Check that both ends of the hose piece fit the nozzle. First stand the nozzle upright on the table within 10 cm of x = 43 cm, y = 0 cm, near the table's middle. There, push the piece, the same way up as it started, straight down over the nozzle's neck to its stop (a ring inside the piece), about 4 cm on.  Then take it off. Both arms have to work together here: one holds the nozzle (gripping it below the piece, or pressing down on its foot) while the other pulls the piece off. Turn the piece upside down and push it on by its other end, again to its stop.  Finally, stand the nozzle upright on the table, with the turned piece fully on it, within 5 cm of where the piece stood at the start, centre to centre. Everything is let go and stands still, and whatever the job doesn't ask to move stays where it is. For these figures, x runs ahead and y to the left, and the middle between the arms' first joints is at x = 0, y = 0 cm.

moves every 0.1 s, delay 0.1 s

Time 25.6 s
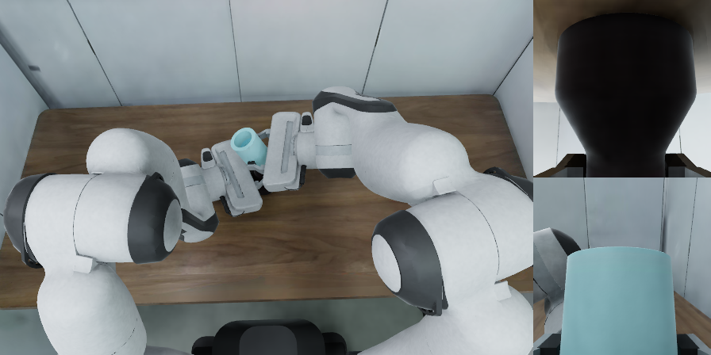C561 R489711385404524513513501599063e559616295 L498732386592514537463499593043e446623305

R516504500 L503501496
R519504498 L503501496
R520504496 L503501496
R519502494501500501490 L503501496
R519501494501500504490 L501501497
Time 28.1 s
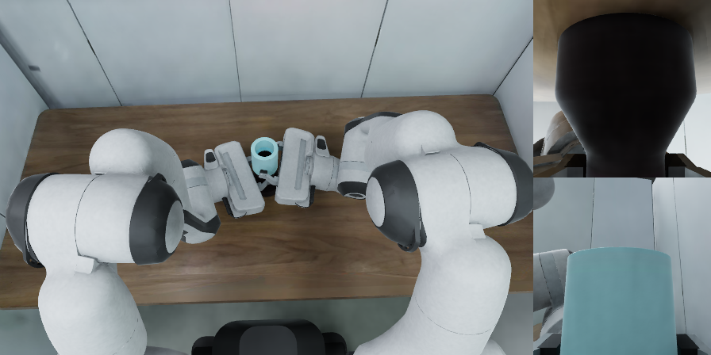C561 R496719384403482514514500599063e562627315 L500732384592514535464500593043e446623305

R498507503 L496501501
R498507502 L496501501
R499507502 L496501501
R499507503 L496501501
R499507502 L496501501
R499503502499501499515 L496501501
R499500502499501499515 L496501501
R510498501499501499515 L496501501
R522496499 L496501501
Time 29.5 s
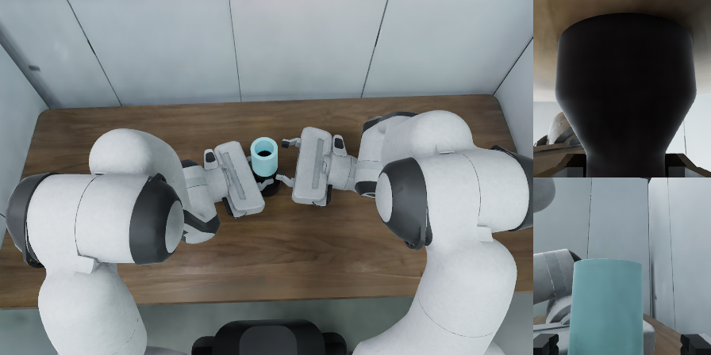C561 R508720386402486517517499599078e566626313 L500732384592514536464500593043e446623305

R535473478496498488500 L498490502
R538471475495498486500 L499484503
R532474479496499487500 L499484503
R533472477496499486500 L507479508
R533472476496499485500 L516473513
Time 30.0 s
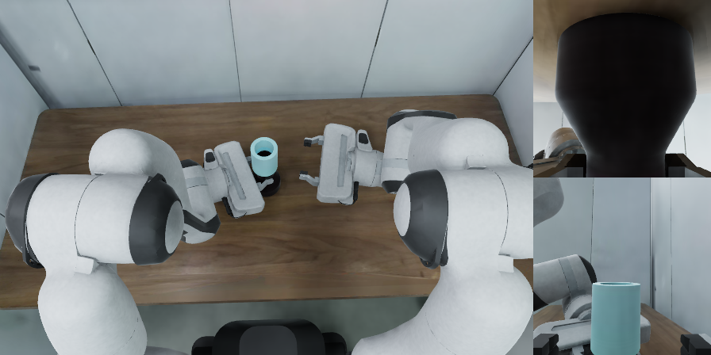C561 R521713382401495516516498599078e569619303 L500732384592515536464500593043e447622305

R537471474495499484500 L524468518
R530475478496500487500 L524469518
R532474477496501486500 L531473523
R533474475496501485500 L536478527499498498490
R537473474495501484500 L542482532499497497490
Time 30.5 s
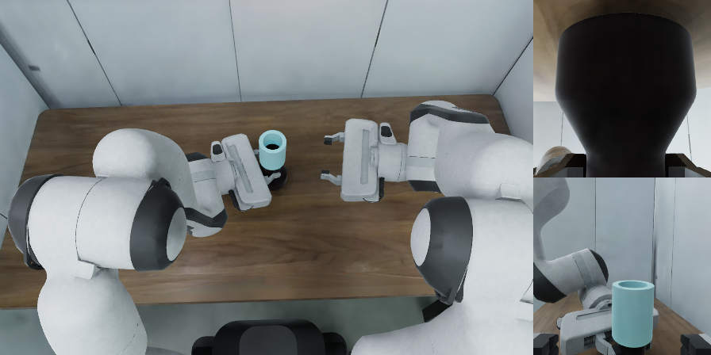C561 R532705377401509514514498599078e570614289 L506728387593516534465499594043e448622303

R531477477496501487500 L536485528499498497490
R532475477496502486500 L538488531499498497490
R533476476496502485500 L539490533499498497490
R537474475496501484500 L543490537499498497490
R530478478497502486500 L537489532499498497490
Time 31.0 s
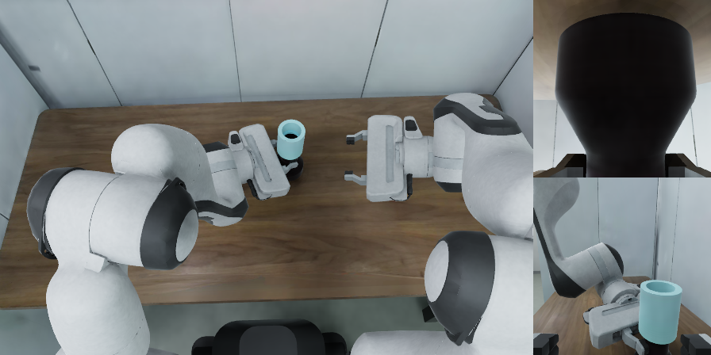C561 R544698372403522513513499599078e571611276 L517727394592516534465499594043e452624306

R532477478497502486500 L539489533499498497490
R533477478496502485500 L541489534499497496490
R537475476496502484500 L545488537499497496490
R531478481497503486500 L538488532499497496490
R532475481497503486500 L540488533499498496490
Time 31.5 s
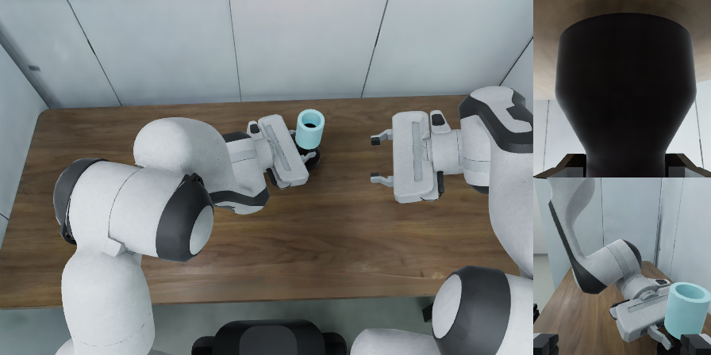C561 R556690367407536512513499599078e570610264 L529727401592517534465498594043e456629311

R534474480497502485500 L541488534499498497490
R538472479496502484500 L545487538499497497490
R531476482497502487500 L538486533499497496490
R528477483497502489500 L541486534499497496490
R525480483497502490500 L543486535499497496490
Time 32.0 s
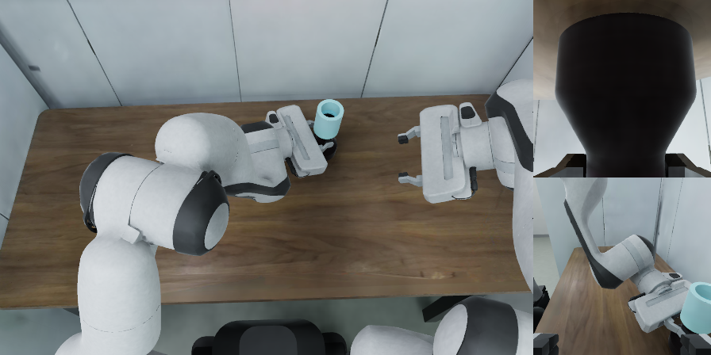C561 R567683362413548513514498599078e568610255 L540727409592517534466498594043e461634316

R526481483496501489500 L547486538499497496490
R520485486497501491500 L551485540499497495490
R513488489497502493500 L554486541499498495490
R507492492497502495500 L553486541499498495490
R504495492497502496500 L550489540499498496490
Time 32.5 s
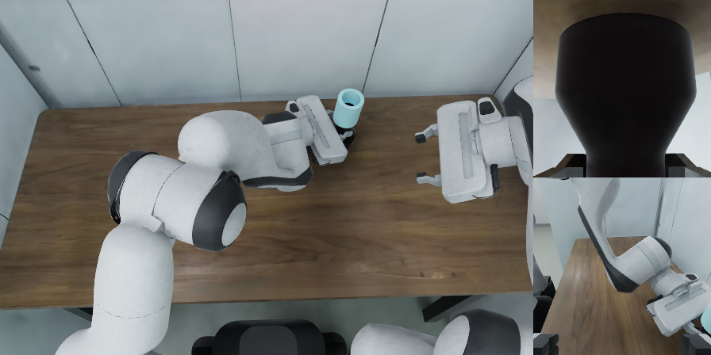C561 R574679360417554513514498599078e567611252 L554727417592517534465498594043e467642321

R504496492498501496500 L545491537499498496490
R503496492498501496500 L539492533499498496490
R503495494498501497500 L529490527499499496490
R502495495 L522493523499499496490
R501497497 L517494519500499496490
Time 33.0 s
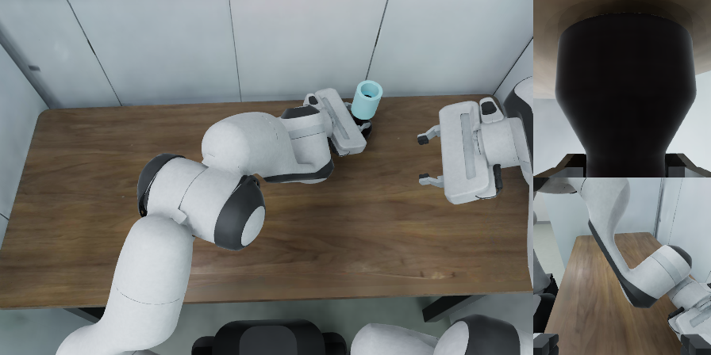C561 R575678359419557512514500599078e567611251 L565730425592517535464499593043e474652325

L514494516500499497490
L513493514500499497490
R499503501 L512492512500499497490
R499503501 L510495510
R499503501 L509498509
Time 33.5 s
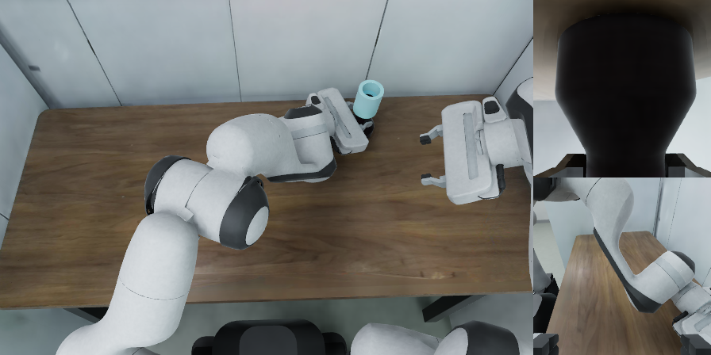C561 R575677358419558512515500599078e566611249 L567732427592516536464499593043e475656327

R499503501 L509501508
R499502501 L508501508
R499502501 L508501507
L508501507
L508501507
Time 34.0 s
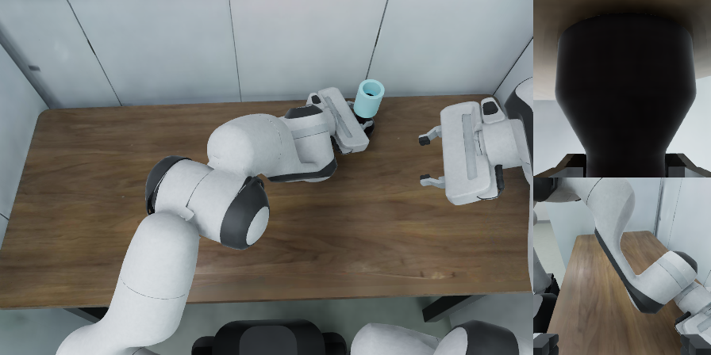C561 R575677358419558512515501599078e566611249 L567732428592515536464499593043e475657327

L508501507
L507501506
L507501506
L507501506
L504500503499500498535
L500499500499500498535
L494498498499500498534
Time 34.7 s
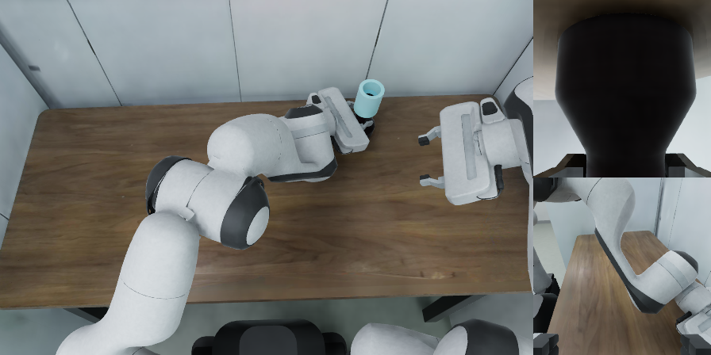C561 R575678358419558512515501599078e566611250 L567733428592516536464499593053e475657327

L488493497500499498514
L476482494501499497500
L467473490501500496500
L469468489502500495500
L467455486502500495500
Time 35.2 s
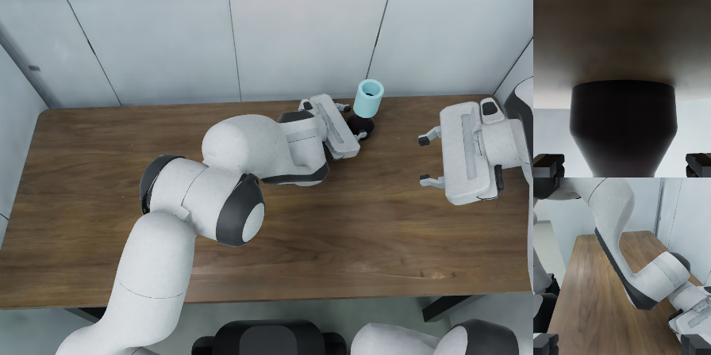C561 R575678358419558512515501599078e566611250 L560737426591518536463500593078e473655327

L467446483502501496500
L474443483502501496500
L479444483502501496500
L488456485501502496500
L495468488501502496500
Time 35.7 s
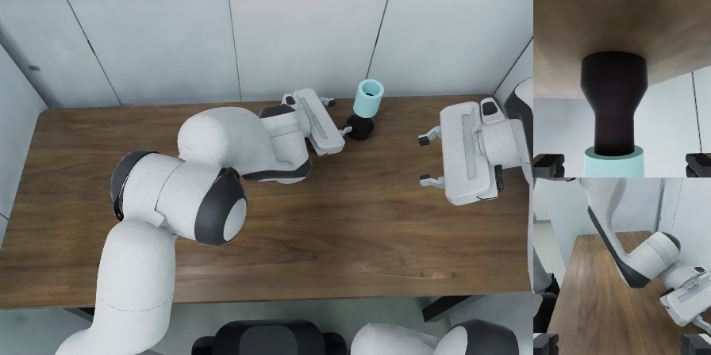C561 R575678358419558512514500599078e566611250 L549726423591517538461499592078e466644323

L500477491500503496500
L502481494500503495500
L503481496500502495500
L503480498500502495500
L501482499500501496500
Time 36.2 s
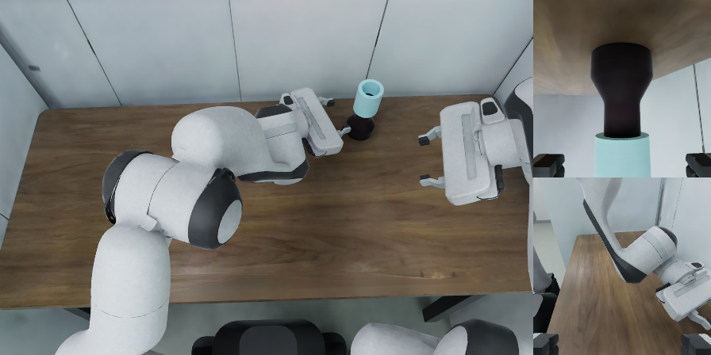C561 R575677358419558512515500599078e566611250 L549723421591516537463499593078e465640321

L500486499
L500493499
L500498499
hold
L501503500
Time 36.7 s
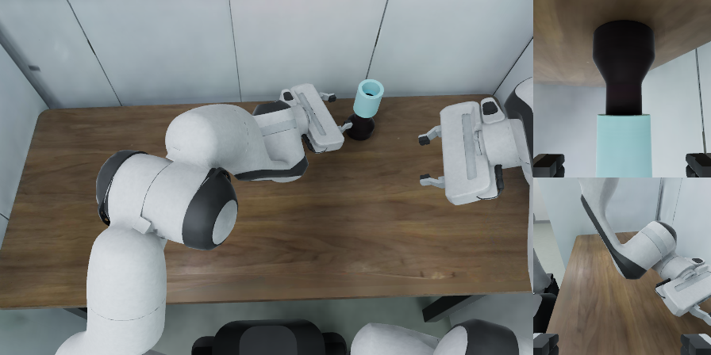C561 R575677358419557512515500599078e566611250 L549719420592514536463500593078e463639320

L501502501
L501501501
L501501502
L501501502
L501501502
L501501502
L501501502
L501501502
L501501502
L501501502
hold
L501501502
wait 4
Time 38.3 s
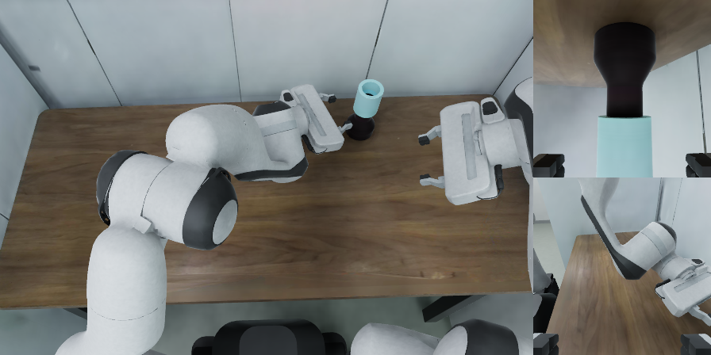C561 R575677358419557512515500599078e566611250 L549719420592514536463501593078e463639320

hold
hold
hold
hold
hold
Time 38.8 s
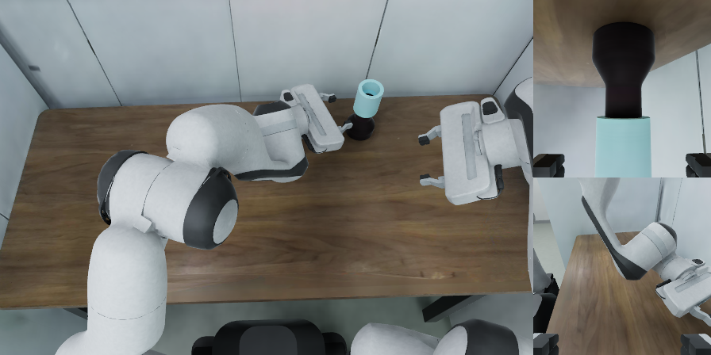C561 R575677358419557512515500599078e566611250 L549719421592514536463501593078e464639320

hold
hold
hold
hold
hold
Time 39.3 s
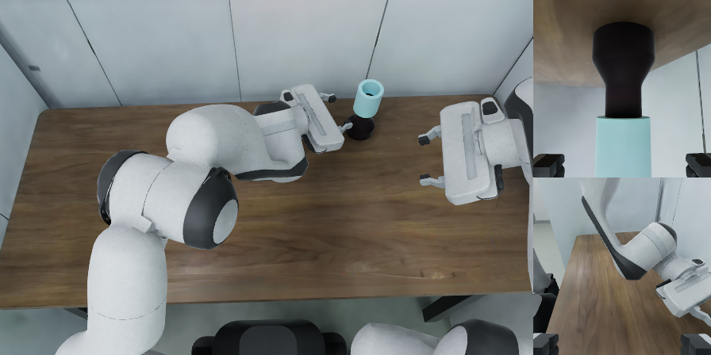C561 R575677358419557512515500599078e566611250 L549719421592514536463501593078e464639320

done
